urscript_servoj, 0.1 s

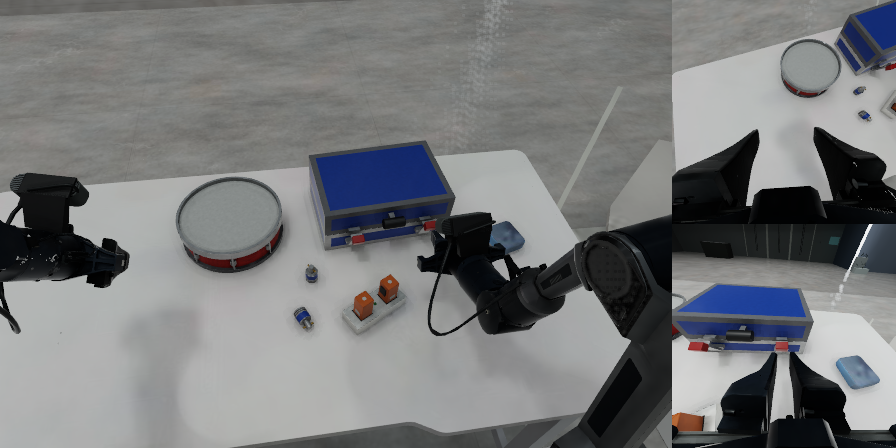R joints 13 102 -24 9 -51 -4, 385 -238 92, 91 10 -39, 11 -99 0, 13. L joints 5 67 -47 -18 41 30, 300 293 206, 57 -13 -81, -22 -98 0, 69. Camera -107 13 723, 65 -8 -76, -10 -99 2
servoj([0.2253, 1.7820, -0.4182, 0.1563, -0.8891, -0.0738]) # right
rq_move(221) # right
servoj([0.0910, 1.1763, -0.8225, -0.3199, 0.7162, 0.5283]) # left
rq_move(78) # left

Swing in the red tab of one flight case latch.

servoj([0.2237, 1.8066, -0.4224, 0.1565, -0.8783, -0.0760]) # right
rq_move(241) # right
rq_move(75) # left
